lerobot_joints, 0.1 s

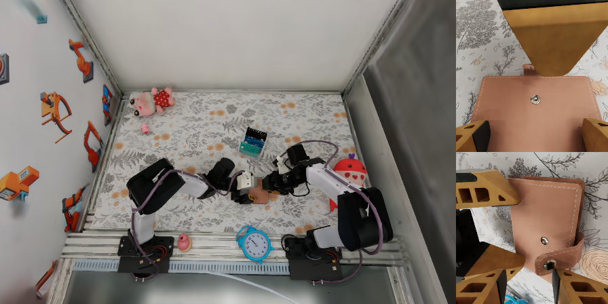R joints 14 83 41 -40 -39 17, 208 -146 59, -5 64 -77, -3 -77 -64, 34. L joints -50 114 47 30 34 24, 219 -98 29, 1 -87 -49, -100 -1 0, 66. Camera -118 -12 946, 48 2 -87, 2 -100 -1
{"right_j1.pos": 14.1, "right_j2.pos": 83.1, "right_j3.pos": 41.1, "right_j4.pos": -39.5, "right_j5.pos": -39.2, "right_j6.pos": 17.0, "right_grip.pos": 37, "left_j1.pos": -50.5, "left_j2.pos": 113.8, "left_j3.pos": 46.7, "left_j4.pos": 30.1, "left_j5.pos": 33.7, "left_j6.pos": 23.8, "left_grip.pos": 71}

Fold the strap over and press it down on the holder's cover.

{"right_j1.pos": 16.5, "right_j2.pos": 83.4, "right_j3.pos": 40.9, "right_j4.pos": -35.3, "right_j5.pos": -36.7, "right_j6.pos": 20.4, "right_grip.pos": 35, "left_j1.pos": -50.5, "left_j2.pos": 113.8, "left_j3.pos": 46.7, "left_j4.pos": 30.2, "left_j5.pos": 33.7, "left_j6.pos": 23.8, "left_grip.pos": 71}
